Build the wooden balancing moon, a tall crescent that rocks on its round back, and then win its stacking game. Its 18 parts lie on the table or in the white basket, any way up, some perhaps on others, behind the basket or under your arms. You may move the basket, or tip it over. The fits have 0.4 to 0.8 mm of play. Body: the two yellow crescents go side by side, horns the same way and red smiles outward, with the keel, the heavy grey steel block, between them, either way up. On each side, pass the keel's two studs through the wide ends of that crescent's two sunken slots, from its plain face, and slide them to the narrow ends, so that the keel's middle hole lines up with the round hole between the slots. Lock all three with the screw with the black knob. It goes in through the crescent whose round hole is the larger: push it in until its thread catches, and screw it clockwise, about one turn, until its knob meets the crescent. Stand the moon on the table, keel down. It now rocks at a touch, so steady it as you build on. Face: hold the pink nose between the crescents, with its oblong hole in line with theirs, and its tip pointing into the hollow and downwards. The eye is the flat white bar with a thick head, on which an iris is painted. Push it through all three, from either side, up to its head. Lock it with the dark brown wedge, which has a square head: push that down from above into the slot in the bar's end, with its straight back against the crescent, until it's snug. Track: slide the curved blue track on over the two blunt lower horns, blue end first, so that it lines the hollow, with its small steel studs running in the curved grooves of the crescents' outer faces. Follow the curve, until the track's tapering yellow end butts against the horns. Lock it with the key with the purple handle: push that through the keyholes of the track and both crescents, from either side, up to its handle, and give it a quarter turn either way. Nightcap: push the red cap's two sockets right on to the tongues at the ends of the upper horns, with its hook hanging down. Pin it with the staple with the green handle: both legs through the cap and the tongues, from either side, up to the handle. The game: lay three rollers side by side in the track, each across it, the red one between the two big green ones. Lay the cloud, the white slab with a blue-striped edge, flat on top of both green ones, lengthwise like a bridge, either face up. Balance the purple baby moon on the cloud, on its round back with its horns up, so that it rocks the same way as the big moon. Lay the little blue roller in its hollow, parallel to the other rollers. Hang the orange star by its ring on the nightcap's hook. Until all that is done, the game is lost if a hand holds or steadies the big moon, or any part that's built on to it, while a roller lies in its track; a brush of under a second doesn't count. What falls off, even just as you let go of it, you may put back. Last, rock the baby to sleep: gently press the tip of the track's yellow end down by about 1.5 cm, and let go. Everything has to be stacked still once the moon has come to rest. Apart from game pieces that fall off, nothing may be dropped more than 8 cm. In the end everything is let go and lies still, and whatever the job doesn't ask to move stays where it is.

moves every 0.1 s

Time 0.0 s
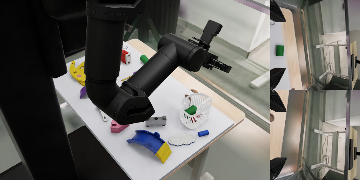C543 R585670471556558558572500431108e487631378 L495669540571557540549500413109e379621472

R487500492497501504500 L492501496497499504500
R475501483494502507500 L485502492495498508500
R470500481493502508500e496498491 L484498493494497509500
R479500487495501505500e502498490 L490497496496498505500e500501509
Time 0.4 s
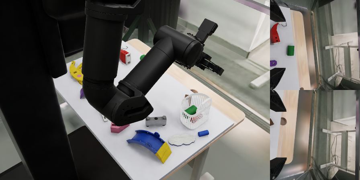C543 R577671466552567553570501429108e485631377 L489671537564568537551499414109e380622472

R481498485495501505500 L491495497497498505500e500501511
R473501481493502508500 L483500494495498509500
R470499481493503508500 L485497493495498508500
R480499488496502505500e498500499 L491496497497498505500
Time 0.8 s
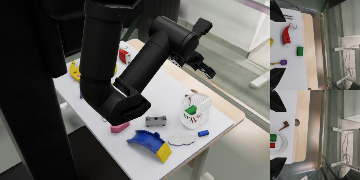C543 R566671458546577544568501427108e483631378 L483671534554577534554499416109e383624474

R480499488496501505500e498500500 L491497496496498505500
R477501478493502507500 L486499494495497507500e517509505
R470499480493503508500 L485497494495497508500e506505522
R482501481493502506500e524495479 L489497499497498506500
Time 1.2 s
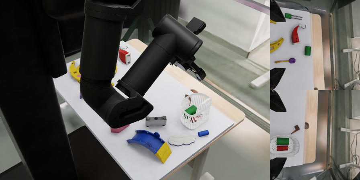C543 R556672454540583539567502426108e485630375 L478671530546584529557498418109e387626478

R479501477492502508500e523495481 L484500500496498508500e497500534
R473500473491503509500e516496485 L480501498495497510500e495497536
R470500471490504510500e510495484 L479502497494497510500e495495533
R476502477492503508500 L483502498495497508500e491492530
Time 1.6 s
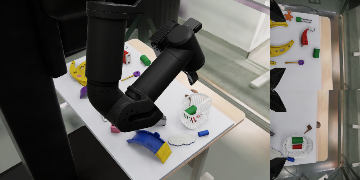C543 R547671446533590528564501423108e491628369 L472671528535590525560499420109e385625489

R478504482494501507500 L487503497496498507500
R481503487495500505500e518486469 L489503494496499506500
R484503489496500504500e526481464 L491502495496500505500e485485527
R485502490496499503500 L493501497497500504500e484483529
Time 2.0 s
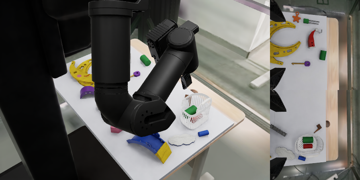C543 R540672441527594522563501422108e498623359 L468671527528594520561499421109e380620499

R487502492497500503500 L492502497498500504500
R490501495498500503500e517488484 L494502496498500503500
R492501495498500502500e519486484 L495502497e490486518
R493501494497499501500 L496501498499499502500e488482523
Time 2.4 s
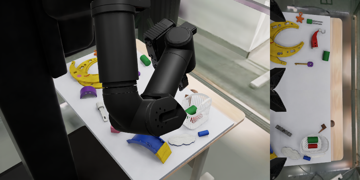C543 R537672438524595519562500422108e503619353 L466672526524595518562499422109e377616506

R491501495498500502500 L494500498499500503500
R492500496499500502500e514489489 L495501496499500503500
R494501497e518486488 L497501499
R497501497 Le495487515
